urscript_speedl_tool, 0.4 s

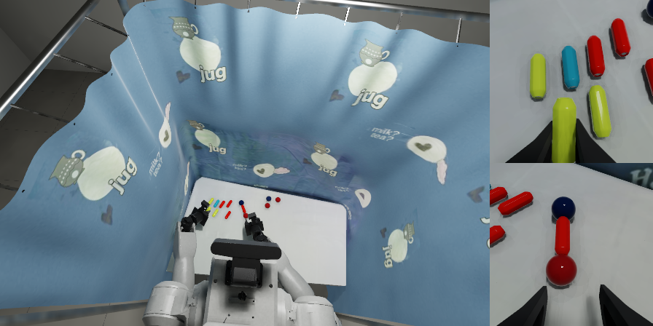R 63 1353 380, -26 59 76, 95 0 32, 44. L -190 1359 428, 41 71 57, 81 0 -59, 17. Camera 1400, 2 87 49, 100 -2 0

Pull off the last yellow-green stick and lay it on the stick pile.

speedl(in_tool([-0.016, -0.024, 0.003, -0.03, 0.00, 0.02]), a=5) # right
rq_move(124) # right
speedl(in_tool([0.000, 0.000, 0.000, 0.00, 0.00, 0.00]), a=5) # left
rq_move(245) # left
